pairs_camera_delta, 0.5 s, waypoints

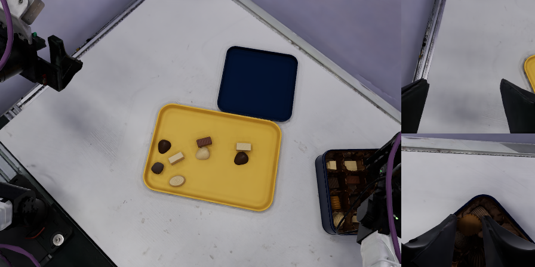R 414 49 694, 56 -48 67, 76 62 -19, 30. L -272 -157 613, 45 -56 69, 86 49 -16, 86. Camera 762, -2 -28 -96

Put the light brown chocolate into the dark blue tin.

R: position x=+17 y=+4 z=-11 rotation rx=+1.6 ry=+2.6 rz=+3.4 grip=-11 | L: position x=+0 y=+0 z=+0 grip=+1
